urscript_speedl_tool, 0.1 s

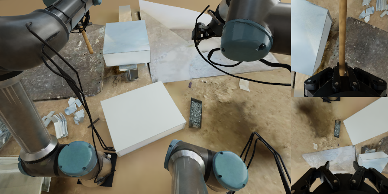R 221 333 468, 6 87 48, -100 1 10, 87. L -392 481 841, -9 97 22, -90 1 -43, 22. Camera 766, -3 81 58, 100 3 0

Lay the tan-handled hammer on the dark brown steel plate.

speedl(in_tool([0.000, 0.000, 0.000, 0.00, 0.00, 0.00]), a=5) # right
rq_move(0) # right
speedl(in_tool([-0.005, 0.052, 0.006, -0.02, 0.00, -0.07]), a=5) # left
rq_move(254) # left
